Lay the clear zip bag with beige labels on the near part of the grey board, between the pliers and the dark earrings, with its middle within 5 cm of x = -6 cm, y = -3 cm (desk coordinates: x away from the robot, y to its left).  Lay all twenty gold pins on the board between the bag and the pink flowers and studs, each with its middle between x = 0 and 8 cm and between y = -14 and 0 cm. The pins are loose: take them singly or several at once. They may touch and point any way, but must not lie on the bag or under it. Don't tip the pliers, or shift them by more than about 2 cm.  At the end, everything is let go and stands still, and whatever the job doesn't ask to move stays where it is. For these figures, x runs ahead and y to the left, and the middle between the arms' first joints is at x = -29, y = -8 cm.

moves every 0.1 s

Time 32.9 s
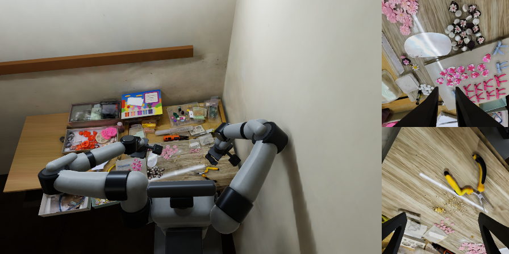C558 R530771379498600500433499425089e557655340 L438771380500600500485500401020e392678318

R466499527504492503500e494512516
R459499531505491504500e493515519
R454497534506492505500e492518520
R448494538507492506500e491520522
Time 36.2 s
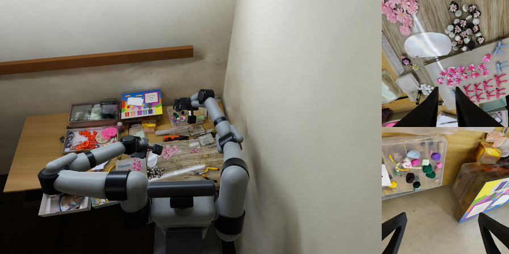C558 R484766454449580532415460465089e539712366 L438771380500600500485500401020e392678318

R500500500500500500460
R500500500500500500460
R500500500500500500460
R500500500500500500465
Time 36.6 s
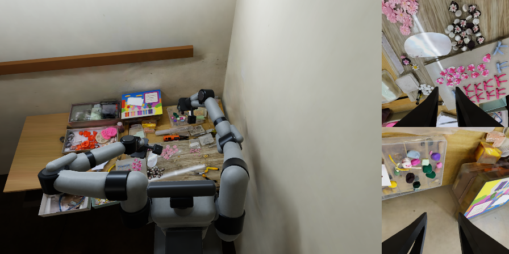C558 R484766454449580532415460465032e539712366 L438771380500600500485500401020e392678318

R500500500500500500481
R500500500500500500494
hold
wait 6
R497500502501501502500e500503499
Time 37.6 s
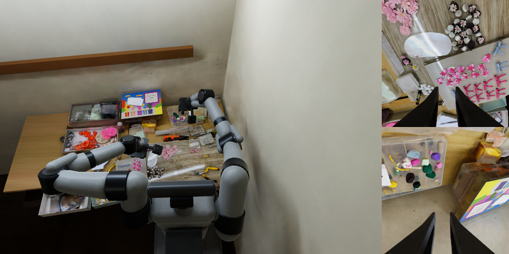C558 R484766454449580532415460465018e539712366 L438771380500600500485500401020e392678318

R489499507503504507500e500512497
R481499513506508514500e500525494
R477498518507514520500e498536489
R485497523507520524500e497545484
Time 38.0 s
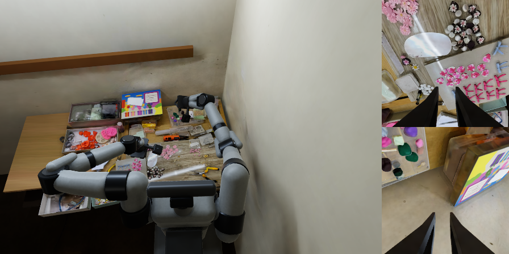C558 R478763460441567545420448471018e539720364 L438771380500600500485500401020e392678318

R502497527506527527500e496550478
R523500526503533529500e494553472
R548509521499538529500e493553466
R570522512496541528500e491551462
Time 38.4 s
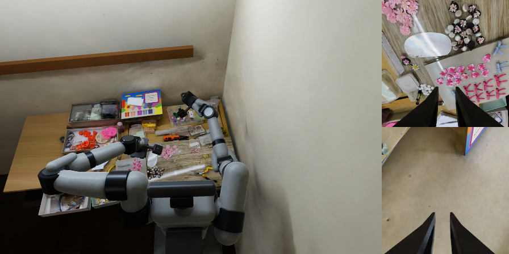C558 R491761473452537580444417505018e536742351 L438771380500600500485500401020e392678318

R585535499492541526500e489546459
R590546485489540524500e488540458
R585549474489536521500e489533460
R572547467490530517500e490525465
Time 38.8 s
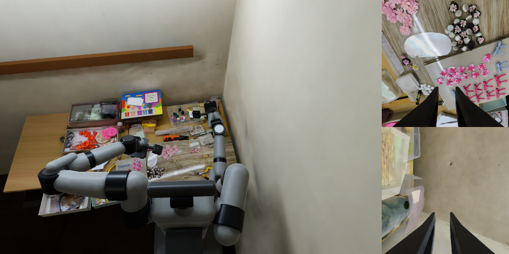C558 R524774471486538591480408535018e533756338 L438771380500600500485500401020e392678318

R555539468491522513500e491518472
R530524478494513508500e494510483
R509509491498505504500e497504493
hold
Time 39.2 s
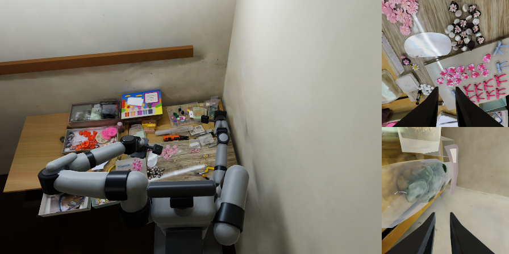C558 R541786462501546589500411546018e531761330 L438771380500600500485500401020e392678318

R497497501
R498497501
R498497501
R498498500
hold
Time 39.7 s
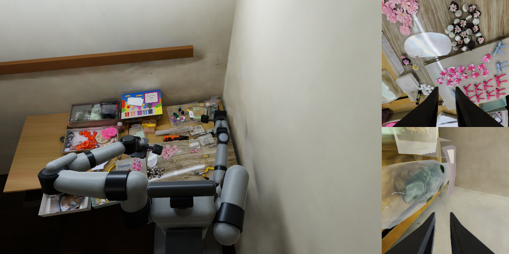C558 R540785462501545589500411545018e531761330 L438771380500600500485500401020e392678318

hold
hold
hold
R500501503
R499501506
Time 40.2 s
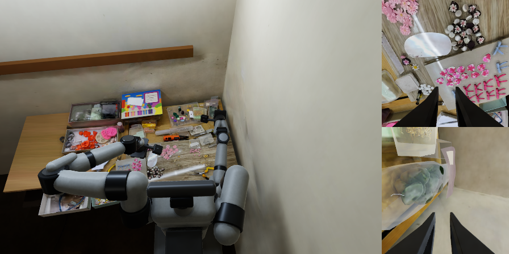C558 R540785462501545589500411545018e531761330 L438771380500600500485500401020e392678318

R500501508
R501498507
R501497507
R502499506
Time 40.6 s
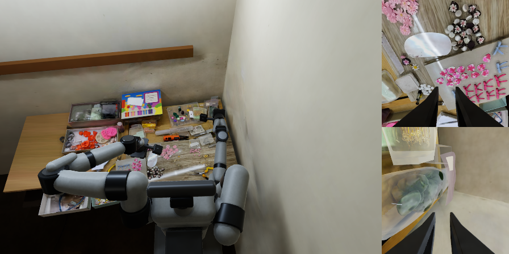C558 R538786465500546589500411546018e531759333 L438771380500600500485500401020e392678318

R503500506
R504500505
R504499505
R503499505
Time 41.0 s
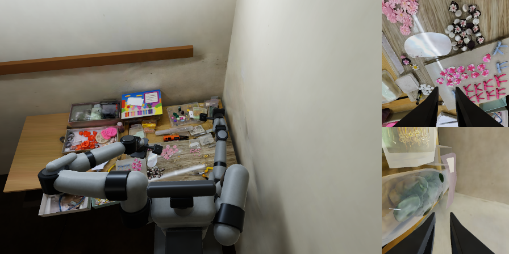C558 R538787466500546589500411546018e531758334 L438771380500600500485500401020e392678318

R504499504
R503499504
R504499504
R504500504
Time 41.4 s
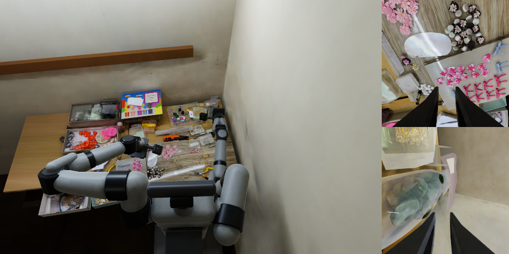C558 R538787467500546589500411546018e531758336 L438771380500600500485500401020e392678318

R504499504
R503500504
R503499505
R503499505
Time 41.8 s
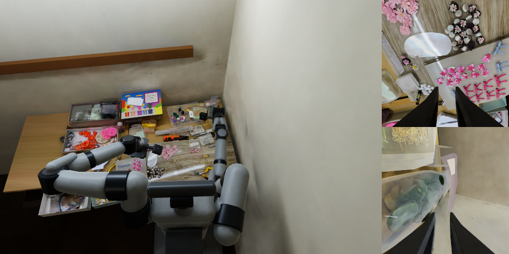C558 R538788469499546589500411546018e531756337 L438771380500600500485500401020e392678318

R504498504
R504498503
R504498501
R503498501
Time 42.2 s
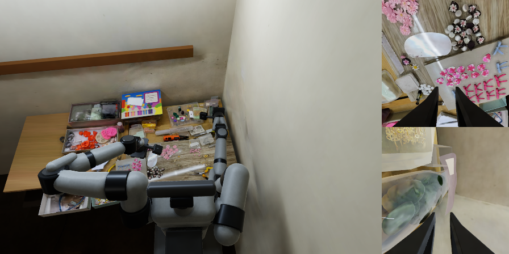C558 R539788469500546589500411546018e531756338 L438771380500600500485500401020e392678318

R503498501
R503499501
R502499501
R501499500
hold
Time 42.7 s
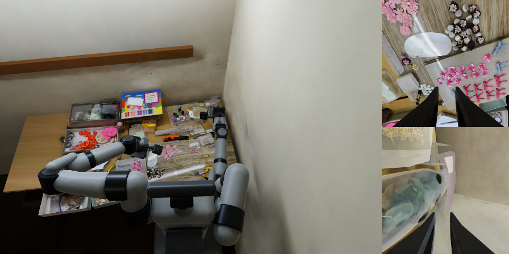C558 R539788469500545589500411545018e531756338 L438771380500600500485500401020e392678318

hold
R502501502
R504500505
R503500506
R501500506
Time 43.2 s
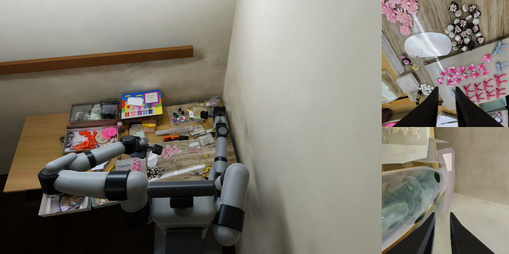C558 R540788471501545589500411545018e532754340 L438771380500600500485500401020e392678318

R500501505
R501501504
R500500504
R501500503
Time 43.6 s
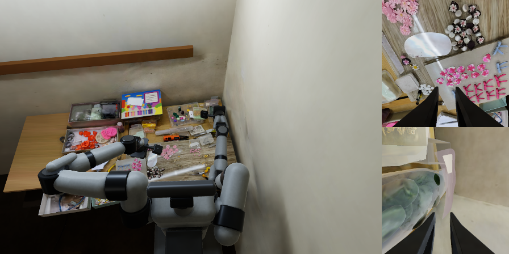C558 R540789472500546589500411546018e532753342 L438771380500600500485500401020e392678318

R501499501500500500482
R501499501500500500482
R500500500500500500494
R500499500500500500495
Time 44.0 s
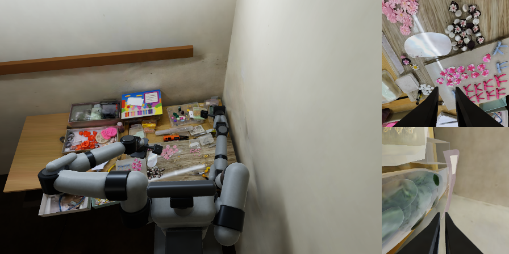C558 R540789473500545589500411545006e532752343 L438771380500600500485500401020e392678318

R500500500500500500495
R500499500
R500497500
R500493500
R500490499
R499488498503500500495
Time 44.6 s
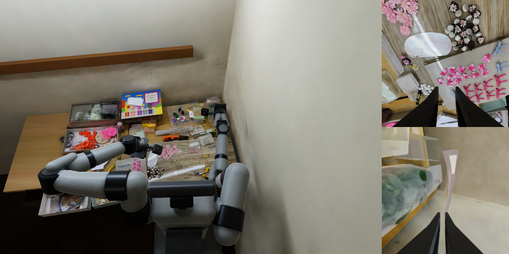C558 R541784474501544590500410544006e532753342 L438771380500600500485500401020e392678318

R498490497506499500495
R496491497508499500495
R497494498506499500495
R497492498505499500495
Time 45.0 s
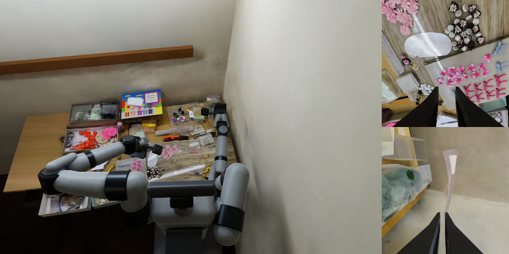C558 R541780473501536593500407536006e532754340 L438771380500600500485500401020e392678318

R497489497506500500495
R496486497507500501495
R496488497507500501495
R497488497507500501495
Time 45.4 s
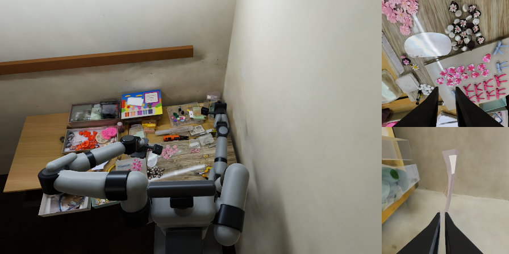C558 R541774472501526596500404526006e532756338 L438771380500600500485500401020e392678318

R496492497505499501495
R496491497504500501495
R495489496505500501495
R494487496506500501495
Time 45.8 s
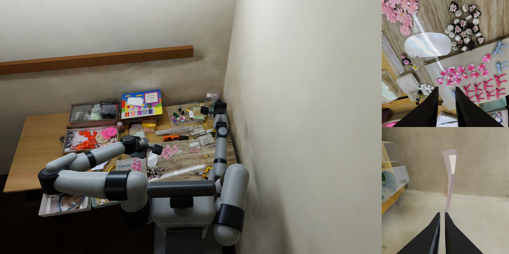C558 R540769472501519598501402519006e531757337 L438771380500600500485500401020e392678318

R495488496506501501495
R495488495506501501495
R494487496506501501495
R496492497504500501495
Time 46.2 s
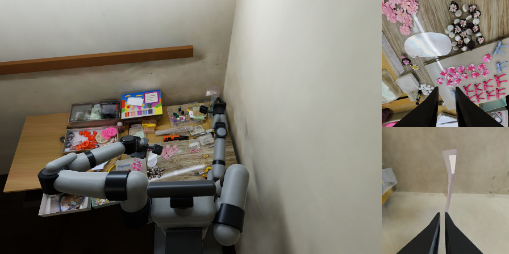C558 R539764470503512599503401512006e529758335 L438771380500600500485500401020e392678318

R497498498
R498501498
R498502499
R498501499
hold
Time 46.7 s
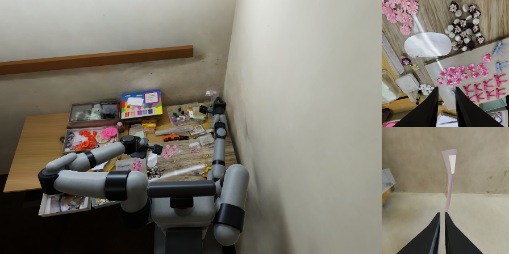C558 R539763470503511599503401511006e529758335 L438771380500600500485500401020e392678318

hold
hold
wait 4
R499502498e500501498
R497508493498497501495e502504493
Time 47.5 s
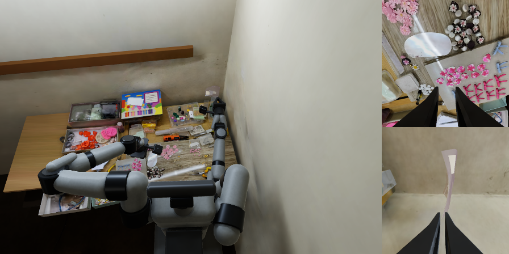C558 R537763469501510599504401510006e529759334 L438771380500600500485500401020e392678318

R493517486495492503495e504508486
R489526477492489504495e507512479
R487533467490486504495e510514471
R480535457489482503495e511515465
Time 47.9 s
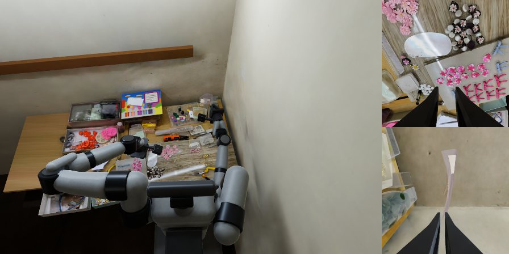C558 R530770459481518596508402520006e531763325 L438771380500600500485500401020e392678318

R474533448490479502495e511515461
R468528438491476501495e511513457
R464524428491473499495e511511453
R461519419492472497495e512508451
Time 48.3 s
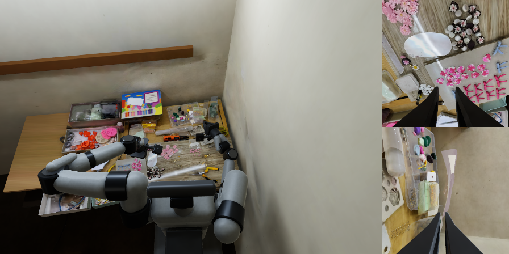C558 R515778433447526581500405531006e536768308 L438771380500600500485500401020e392678318

R459514413494471496495e511505450
R459510408497470495495e510501451
R464506408499471493495e510498453
R468502411500473493495e509496456
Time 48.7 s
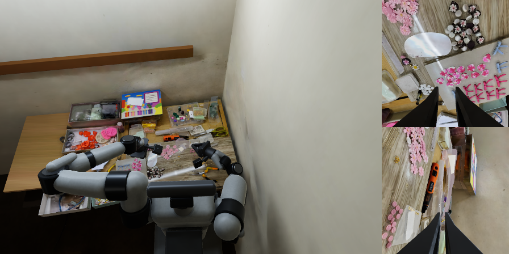C558 R498778396420530551482405527006e539768290 L438771380500600500485500401020e392678318

R473500417502476493495e508494461
R479500427503479494495e507493466
R485500440502483494495e506493473
R491500456502487495495e505494481
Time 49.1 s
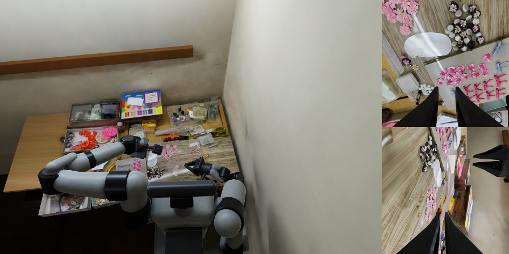C558 R490775368410532529471406514006e542766278 L438771380500600500485500401020e392678318

R496501473501492497495e504496489
R501504490500498497495e502498495
R502505497
R502505499
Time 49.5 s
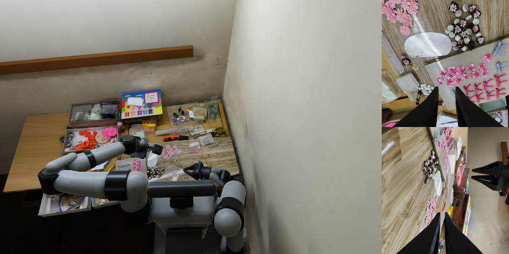C558 R489775363409533525469406512006e542765275 L438771380500600500485500401020e392678318

R502505500
R502504501
R502504501
R501503500
R501502500
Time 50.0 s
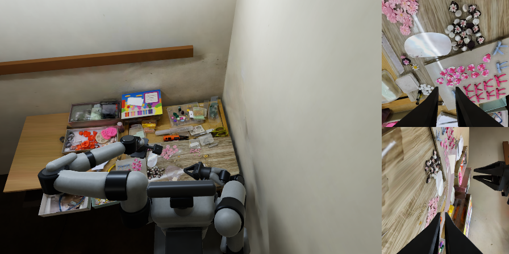C558 R489775364410534526468406512006e542765275 L438771380500600500485500401020e392678318

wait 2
R501506500499499499495
R501512499499499498495
R501515499499500497495
R501512500499500497495
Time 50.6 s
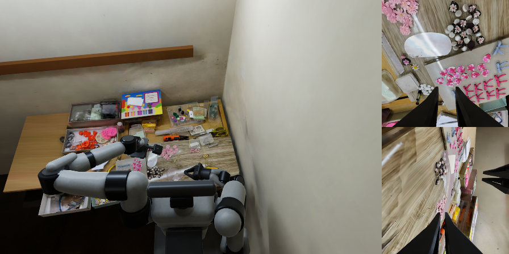C558 R490780363411538524464408513006e542765275 L438771380500600500485500401020e392678318

R501510500e503499500
R500510500499500498495
R500506500
R500507500
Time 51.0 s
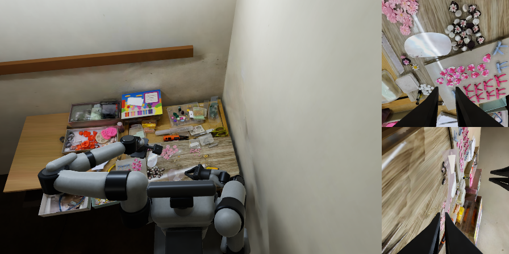C558 R491784363412541524461409514006e542765275 L438771380500600500485500401020e392678318

R500508499499500499495
R500506500e508498499
R500504501500500500495e510498499
R500505499
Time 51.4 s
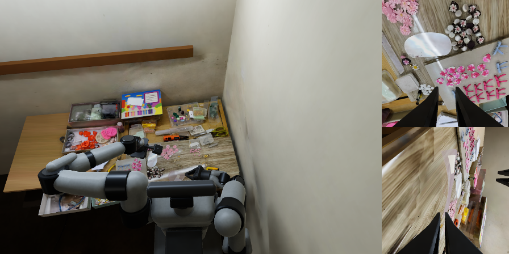C558 R491787362413543524460410515006e544765275 L438771380500600500485500401020e392678318

R499502500500500499495
R499503501
R499505500e509498500
R499506501e512497500
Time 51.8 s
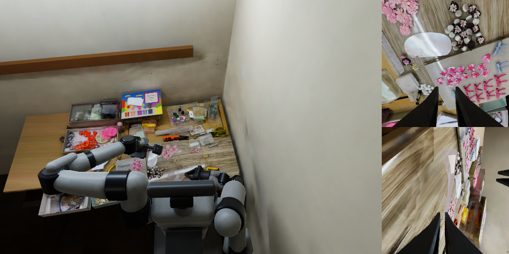C558 R491787363413542524460409515006e545765275 L438771380500600500485500401020e392678318

R500505500
R500506499500499499514
R501507499
R501505500e510497500
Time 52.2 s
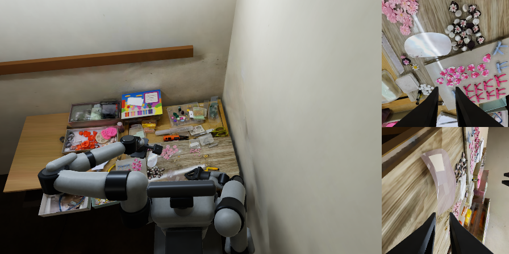C558 R491790362413544524459410515017e547764275 L438771380500600500485500401020e392678318

R499500501500500499500e515496500
R499502501499500497500
R499501501500500497500
R499502501499500496500
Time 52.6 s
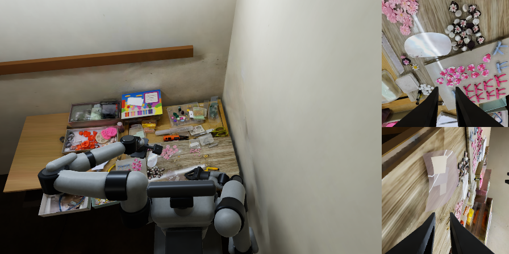C558 R491791362415547524456412516018e550763275 L438771380500600500485500401020e392678318

R497501502499499495500e510498503
R496500501499499496500
R498499501499500496500
R499501501499500496500
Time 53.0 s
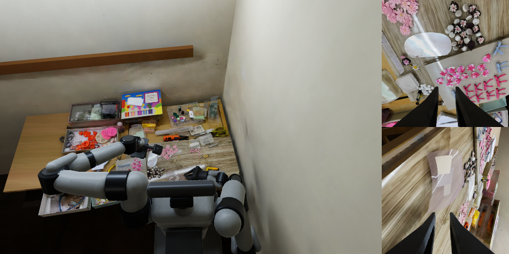C558 R490792362418553522450415518018e553763275 L438771380500600500485500401020e392678318

hold
hold
hold
hold
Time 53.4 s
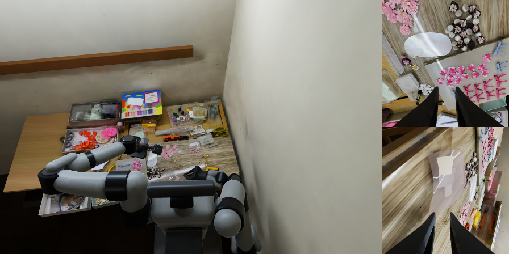C558 R490793362419554522449416518018e553762275 L438771380500600500485500401020e392678318

hold
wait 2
R504497500500500500508
R509496499500500500508
R508498500500500499505
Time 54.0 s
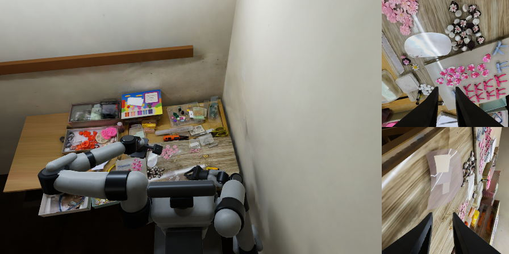C558 R492791362418554522449416518025e555762275 L438771380500600500485500401020e392678318

R507496501499501500500
R509491503
R507494503
R504495504500502499506e497501500
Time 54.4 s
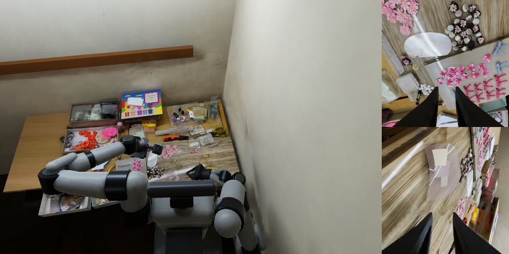C558 R494789363419554522449416519026e557761276 L438771380500600500485500401020e392678318

R504491506499503500506e496502499
R505487509499504501500
R504491507499503500500
R503492506499503500500
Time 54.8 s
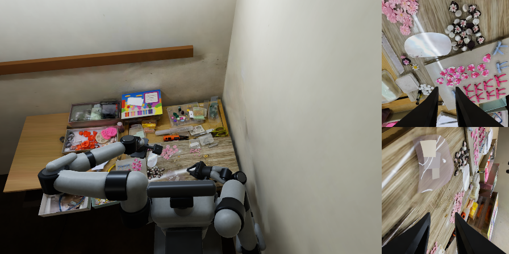C558 R495784366419554525451416523030e557761276 L438771380500600500485500401020e392678318

R504491506e496502500
R503495504e495502500
R501498503
hold
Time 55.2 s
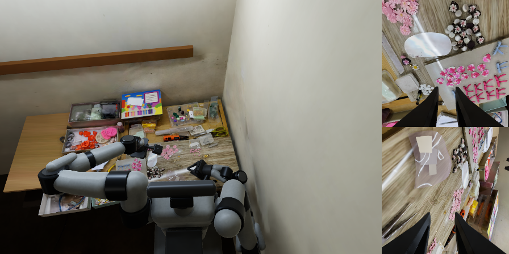C558 R496783367420554525451416524030e557761277 L438771380500600500485500401020e392678318

hold
R501499503500502501500e496501498
R502499509499505501500e495502500
R504500516498508501500e495503502
R506500523497510502500e494504505
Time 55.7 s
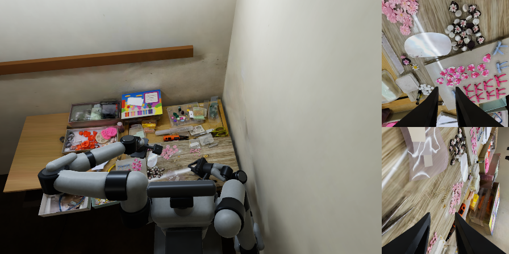C558 R497782370421554529453416528030e556762277 L438771380500600500485500401020e392678318

R507499530496513503500e493505508
R510499536494516503500e492505510
R513500539493518504500e491506511
R515500542493519505500e489506513
